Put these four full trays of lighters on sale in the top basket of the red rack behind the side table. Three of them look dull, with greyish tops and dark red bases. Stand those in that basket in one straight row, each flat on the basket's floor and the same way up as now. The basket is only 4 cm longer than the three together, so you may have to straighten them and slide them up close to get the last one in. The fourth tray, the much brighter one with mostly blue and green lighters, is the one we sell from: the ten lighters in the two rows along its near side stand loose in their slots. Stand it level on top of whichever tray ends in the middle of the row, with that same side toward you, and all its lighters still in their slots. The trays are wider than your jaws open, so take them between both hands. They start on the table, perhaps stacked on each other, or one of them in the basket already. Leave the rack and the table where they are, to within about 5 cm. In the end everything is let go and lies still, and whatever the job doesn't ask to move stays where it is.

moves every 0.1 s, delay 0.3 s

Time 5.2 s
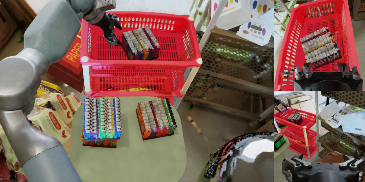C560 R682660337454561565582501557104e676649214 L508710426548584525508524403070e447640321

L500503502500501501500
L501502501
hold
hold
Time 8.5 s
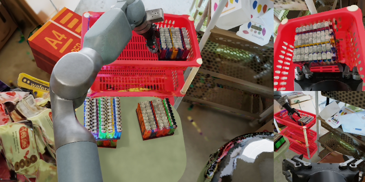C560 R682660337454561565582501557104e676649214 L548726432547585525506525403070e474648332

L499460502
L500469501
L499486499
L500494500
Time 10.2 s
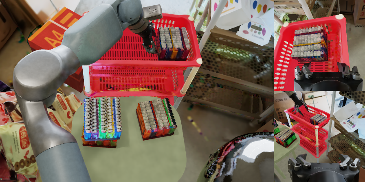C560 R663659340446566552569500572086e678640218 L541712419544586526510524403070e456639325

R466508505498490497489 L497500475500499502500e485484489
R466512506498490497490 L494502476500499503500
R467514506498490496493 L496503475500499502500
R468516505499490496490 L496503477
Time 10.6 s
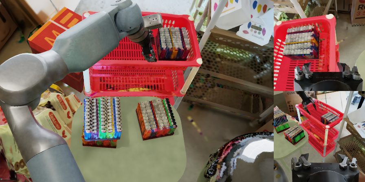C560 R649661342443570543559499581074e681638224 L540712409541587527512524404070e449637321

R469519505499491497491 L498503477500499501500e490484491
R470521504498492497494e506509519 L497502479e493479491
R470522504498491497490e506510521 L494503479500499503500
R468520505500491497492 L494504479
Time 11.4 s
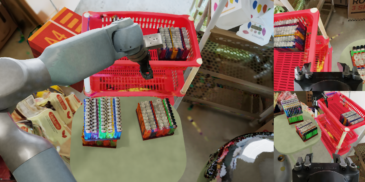C560 R625675347441576527537497593052e685641240 L536715392536589528515524404070e440628314

R470523504499491497490 L494504479
R469523504499491497491 L496504478500499502500
R470522504499492496494 L495504479e500478492
R470522504499492496491 L495503478500499502500
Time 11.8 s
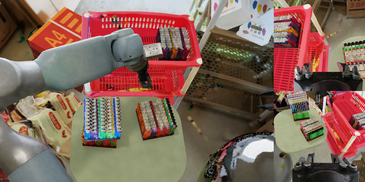C560 R613684349442579519526496597042e686642250 L535716384534590528516524404070e439623311

R469522504500491497492 L495504479
R470523504500491497494 L496504478500499502500e501483493
R470523503499492497490 L495504478500498502500e503479493
R470522503499492497491 L495503479500499503500
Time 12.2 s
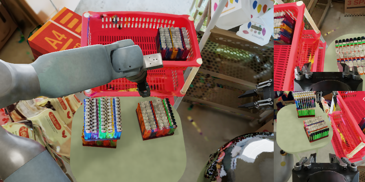C560 R601692352444582512514495599030e686645263 L533717376532590529517524405070e438617308

R470522504500492497494e493495533 L495505479
R482514502500495498500e496491519 L497503487
R484512503500495498491 L496503486499499501500e506481495
R477516506501493498491 L496503484e509476494
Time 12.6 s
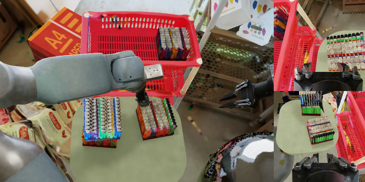C560 R588701354446584506502495600021e684647276 L531719368529591529519525405070e438612305

R470522505500492497494 L494503480501499503500
R483515503500496498500 L496503487
R484515503500495498494 L498503485e507484496
R480519505501494497494 L496503485500499501500e510479494
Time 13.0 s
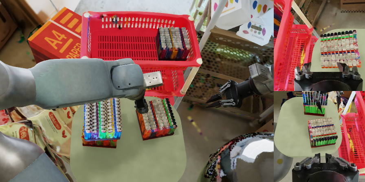C560 R579707355449586502493494600013e680646286 L530720362527592530520525405070e439606303

R475521503500493497500e486496529 L494503483
R483516503500496498500e489494520 L496502487500499501500
R488512504500497499495 L498502490e512483497
R490512503500497499495 L498503491499500501500e518477497
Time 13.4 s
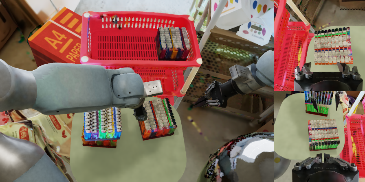C560 R571714356452588498485493599005e676646295 L529721356525592530520525405070e441601301

R491512502 L496502494
R493510501500498499500 L497502495
R495508501 L499501495e516483497
R496507501500498499500e496494507 L499501496500499500500e522477497
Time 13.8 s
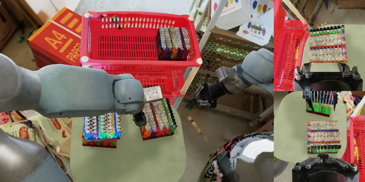C560 R566718358453588497481493598000e672646302 L528722352524593529521524405070e445595300

R497507501e496493506 L496500499
R498503501 L497501499
R499503501 Le516487498
R499504501 L500501499e520484498
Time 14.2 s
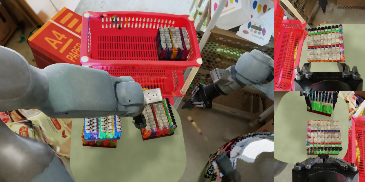C560 R564721358454589496478493597000e671645304 L528723351524593529521524405070e450590299

R498505500 L497501499
R499506500 L498501498
R499504500 Le508494499
R500502500e499495501 Le508494499
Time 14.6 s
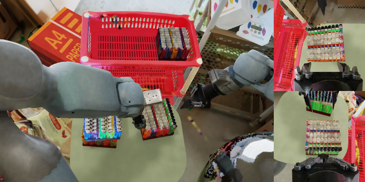C560 R564722358454589496478493597000e670645305 L528723351524593529521524405070e455586298

Re499495501
hold
hold
hold
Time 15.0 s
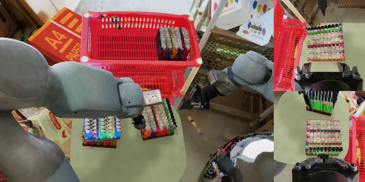C560 R563723358454589496478493597000e670644306 L528723351524593529521524405070e457585298

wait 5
R498505504500498500500 L498506502500499501500
R496510507 L496511505
R498521505 L496523505501499501500
R500529502 L498531504e508517523
R500530498 L500533499
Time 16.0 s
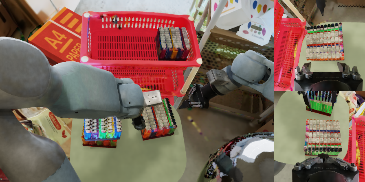C560 R562724360454589495476493597000e669645307 L527725350523593529522524405070e458586300

R499527498 L501529501
R495517497 L503518503
R493509496e495496507 L506509503
R490500496500498501500e495492506 L509499505e497507504
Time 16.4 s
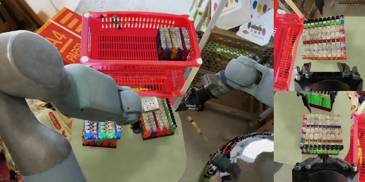C560 R561735360454589495476493597000e667647309 L527737351523593530522525406070e460592307

R490496495 L512495505501500498500e495506502
R489493494500498502500 L513493506502501497500
R486492492500497502500 L515491507502501496500
R486486493500497502500 L514485507502501496500
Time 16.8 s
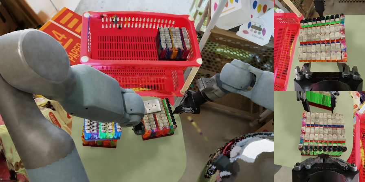C560 R560737360454589495476493597000e665646311 L529739352522593529522524406070e461595310

R487480493499497503500 L514479507502501497500
R488468493499498503500 L514467507503501497500
R489460493500498503500 L515458507503502496500
R488464493501497503500 L514463507503502496500
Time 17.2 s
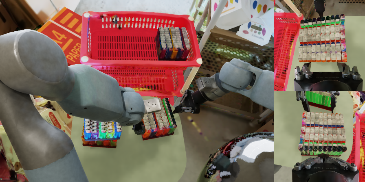C560 R559735360455589495475493597000e665645311 L528737351521593528523523406070e460593308

R488473493500497503500e499486500 L513472507503502497500
R489484491499497502500e498490502 L514483505502502497500
R490491492500497502500 L515488505503501496500e504494496
R489495491500498502500 L514491504502501496500e504496498
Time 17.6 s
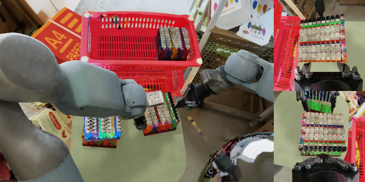C560 R559724360454589495476493597000e666642310 L528726352521593529523524406070e458588303

R489495491500498502500 L514491505502502497500
R489495491499497502500 L514492505502502496500
R489494492499497502500 L514492505502502496500
R489494492499497502500 L514492505502502496500
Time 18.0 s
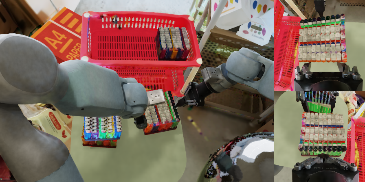C560 R559723360455589496476493597000e666640310 L528725352521593529523524406070e459586301

R489494492500497503500 L515492506503502496500
R489494493500497503500 L515492506503502496500
R490494492500497502500 L515492506503502496500
R489495491499497502500 L514492505502502496500
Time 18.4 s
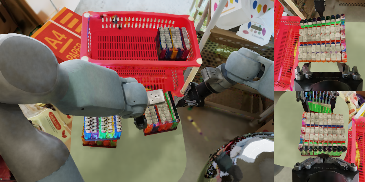C560 R559723360455589495476493597000e666640310 L528725352521593529523524406070e459586301

R489495492499497502500 L514492505502502496500
R489494492499498502500 L514492505502502497500
R489494492500498503500 L515492506502502497500
R489494492500498503500 L515491506502501496500
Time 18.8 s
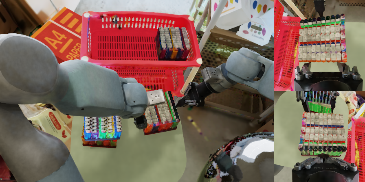C560 R559723360455589495476493597000e666640310 L528725352522593529523524406070e459586301

R489494492499497502500 L514491505502501496500
R489494491499497502500 L514492505503502496500
R489494492499497503500 L514492505503502496500
R489494492500497503500 L514492505502502496500
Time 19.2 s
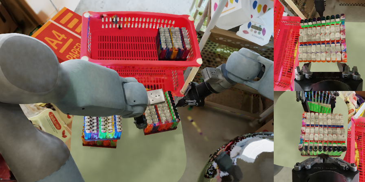C560 R559723360455589495476493597000e666640310 L529725352521593529523524406070e459586301

R489494492500497502500 L515492505502502496500
R490494492500498502500 L515492506502502496500
R489495492500498502500 L514492505502502497500
R489494492499497503500 L514492505502501497500
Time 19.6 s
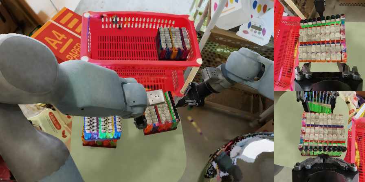C560 R559723360455589495476493597000e666640310 L528725352522593529523524406070e459586301

R489494492499497503500 L514492505502501496500
R490494493499497502500 L515491506503502496500
R490495492500498502500 L515491506503502496500
R488488498 L513485512503502496500
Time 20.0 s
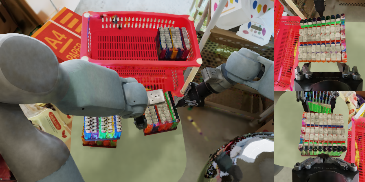C560 R559723360455589495476493597000e666640310 L528726352521593529523524406070e459586301

R487481503 L512478517503503496500
R484465517502499501500 L508463531503503496500
R480453527503500501500 L505453540503504495500
R478448536505501501500 L503450549504504495500
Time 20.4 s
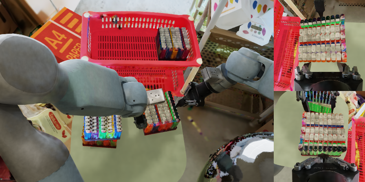C560 R559722361455589495476493597000e665638312 L528723353522593529522524405070e458585300

R478450537505501501500 L504452550503504495500e502491490
R477453539505501501500e474472518 L505454551503504494500e504495496
R477455541505501501500e471471518 L504455552504504494500
R478468536504500501500 L506467547503505494500
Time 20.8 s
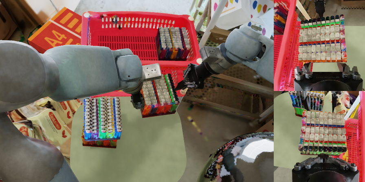C560 R556707375458591500479490597000e658632317 L525708368525593527519523405070e457582295

R478480531503500501500 L508479542502505495500
R479487527502500501500 L509486538502505495500
R481489515 L512488525502504495500e500510511
R481491515502498501500 L512490525502504495500e499512513
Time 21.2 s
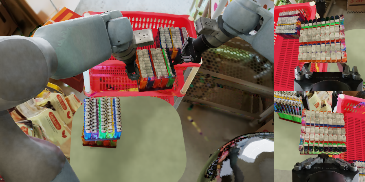C560 R552696392460591508483485597000e649625323 L520698386529592528517524404070e458583297

R479493521502499501500e475490512 L512491531501504495500
R477493529503500501500e470491514 L511490538502505495500
R481492516 L515490526502504495500
R480492516502499501500 L514490525502504495500
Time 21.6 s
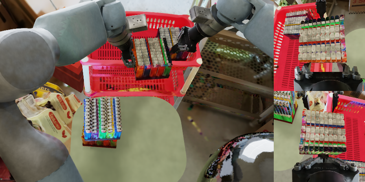C560 R549695402462592511485482597000e641623328 L517698397531591527515523404070e459588303

R478494521502499501500 L514490531502505495500
R475495527502499501500 L512491537502505495500e505525523
R479495516 L516491524502504495500e501520516
R479495516502499501500 L517491524502504494500
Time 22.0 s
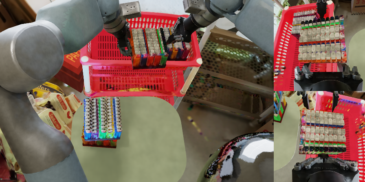C560 R546694413464592516487479597000e633621332 L515697409533590527513524404070e461594309

R477496521502500501500 L516490530501506494500
R474496527502500501500 L513492537501505495500
R478495515 L517492525502504495500
R478495515502499502500 L517491524502504495500e511525516
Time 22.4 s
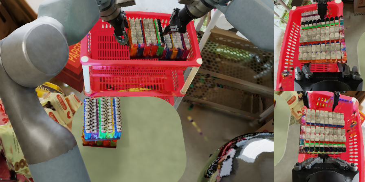C560 R544695424467592519489476597000e623622335 L512697420536590526510524403070e463602316

R475496521502499501500 L516491530501505495500e519536522
R476504516 L517500525501504495500
R479509507 L519507515502503495500
R480522497499498503500 L522518505501503496500
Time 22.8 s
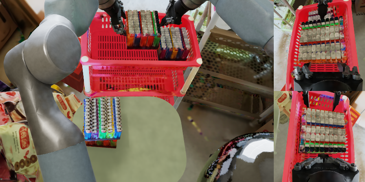C560 R541695435470593523491473596000e613625338 L510697431538589525508524403070e467612323

R479531494500498502500 L522526501501503496500
R480527490499497502500 L522524498500503496500
R479528488498496503500 L522526496500503496500
R477530490499496504500 L521528499501503497500
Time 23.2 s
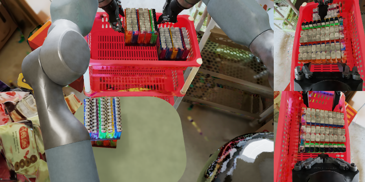C560 R541703439471592526493471596000e608629340 L510705436539588526508525404070e470621328

R477530489499496503500 L521528497500503497500e499522505
R477528488498496503500 L521526496499503497500e499522504
R479524491499496503500 L523521499500502494500
R482518492499497503500 L518516499501502496500
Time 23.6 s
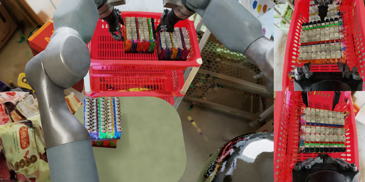C560 R541716438471592524493472596000e608635341 L510718435538589526507525403070e470628329

R485512492499497502500 L514510499501502497500
R487504494 L511502500501501498500
R490502495500498502500e501507500 L507500500
R496500498500499501500e503506500 L501499501500500499500
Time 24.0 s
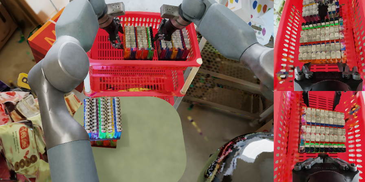C560 R542724438471593524493473596000e608640341 L510727435540588525507524403070e469634330

R501500499500500500500 L495499502500500500500
R502497499 L496499502
R502494499 L497500501e494504499
R504479500 L502501500e496504499
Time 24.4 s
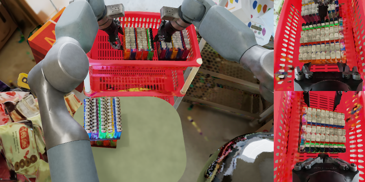C560 R542725438471592524492472596000e609641341 L510727435540588525507524403070e469634330

R504467500 L509500500
R502469501 L509501500
R500479500 L513500501
R501486498 L520500501
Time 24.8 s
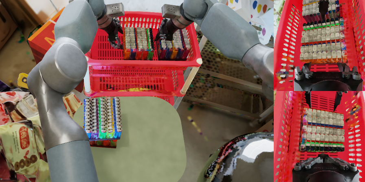C560 R543718438471593524491473596000e610638341 L510727435540588525507524403070e468635330

R501490499 L521500501
R500495500 L518500500
L510500500
L505500500e496505500
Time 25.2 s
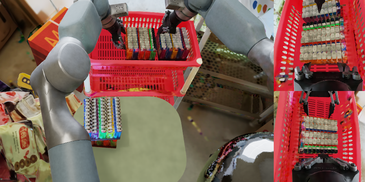C560 R544711438471592525491472596000e611635341 L514727436539589525507525403070e470635331

L498497500e493504498
Re501506500 L492494499
Re501506500 L492484500
R499502499 L494477501
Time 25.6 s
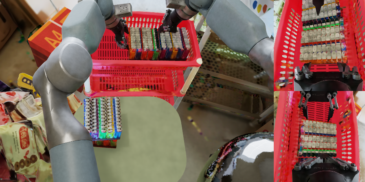C560 R544711438471593524491472596000e611634341 L516727436539588525507525403070e470635331

R501502499 L497476502
L497482501
L497486500
L498488501
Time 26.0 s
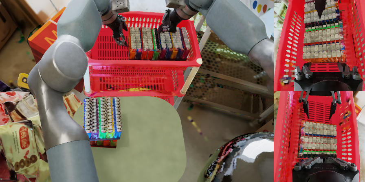C560 R543711438470592524491472596000e611635341 L514720436540588525507525403070e468633330

L499490501
L498492501
L498492501
L498493501
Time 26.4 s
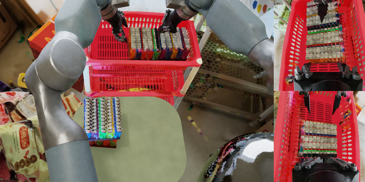C560 R543711438471592524491472596000e611635341 L513715435540588525506524403070e468630329

L499494501e494502499
L499494501e494502499
L500495500
L498498500
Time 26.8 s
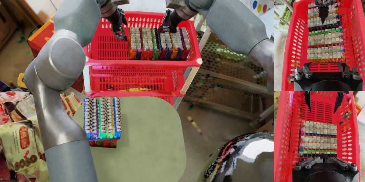C560 R543711438471592524491472596000e611636341 L513713435539588525506525403070e467629329

L498499501
L498499501
L498500501
hold
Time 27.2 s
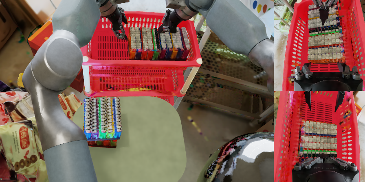C560 R543711438471592524491472596000e612635340 L513712435540588525507524403070e466629328

hold
R498492495499500501500 L496492496
R497484490 L494485490500499500500
R492478481499500502500 L492480481499499499500
R488478473498499502500 L491481473
R487483473 L492485473
R486489472499498502500 L492492470499501500500
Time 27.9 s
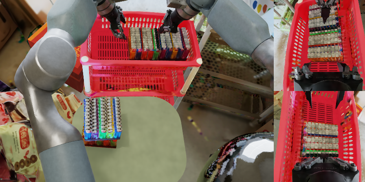C560 R543707434470593523493474596000e615633340 L510707432540588525508524403070e461625325

R486495468498498502500 L491499466498501500500
R486499465497498502500 L488502463497501499500
R488498477 L493501476
R489497477 L493501476
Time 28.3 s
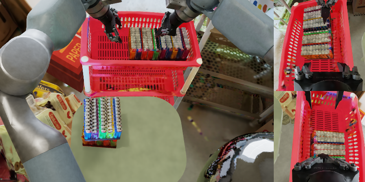C560 R539703422468593520493477597000e622630338 L506703420541588524509522403070e450619317

R489497472499499502500 L490501470499500500500
R485497464498498503500e513489493 L486501464
R490498476e506486495 L493501476
R494500477499499500500 L494501476498501499500e483502484
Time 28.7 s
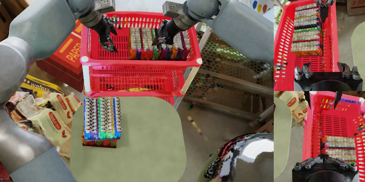C560 R535703412466592517492479597000e627629336 L501703409542588522509520402070e441616310

R492500472498499501500 L490501470e479503479
R487500465497498501500 L487500465498500499500
R489499477e502487496 L495499476
R490499477499499502500e503484495 L494500476499500500500
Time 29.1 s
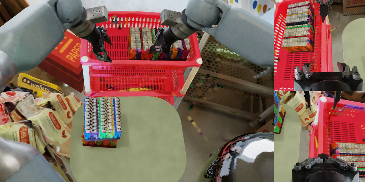C560 R531703401463592514492481598000e631626334 L497703398542588520509518402070e433615301

R493499474499500501500 L489501470498500500500
R490501465498499501500 L486501465
R491500476 L493501476
R490499475498498501500e500483495 L494500475498500499500
